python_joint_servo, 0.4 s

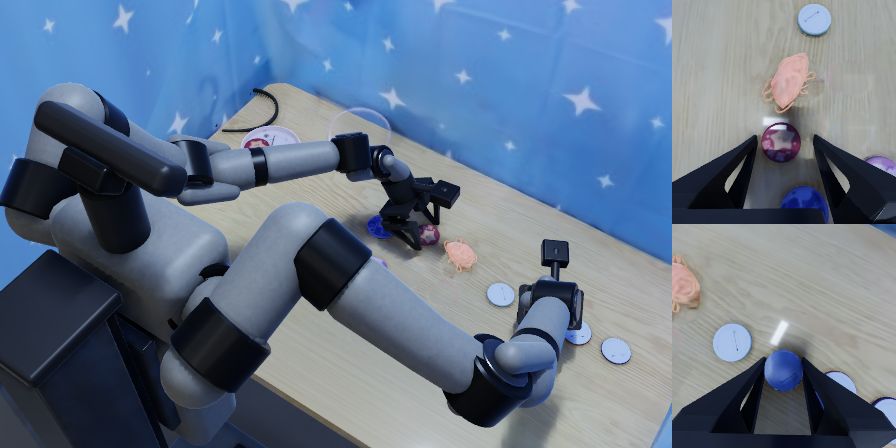R joints -27 65 -40 -86 48 26 -21, 479 -376 18, 47 24 -85, 45 -89 0, 43. L joints -28 -4 -40 -66 -26 31 -61, 512 -128 18, 1 -54 -84, -100 -4 1, 69. Camera -330 -496 1177, 52 35 -78, 56 -83 0
right.servo_j([-0.465, 1.136, -0.706, -1.501, 0.829, 0.461, -0.365])
right.gripper.move(0.043)
left.servo_j([-0.491, -0.070, -0.693, -1.156, -0.450, 0.542, -1.059])
left.gripper.move(0.069)

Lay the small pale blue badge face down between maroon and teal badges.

right.servo_j([-0.454, 1.126, -0.701, -1.491, 0.826, 0.446, -0.359])
right.gripper.move(0.000)
left.servo_j([-0.480, -0.077, -0.677, -1.143, -0.452, 0.530, -1.039])
left.gripper.move(0.070)
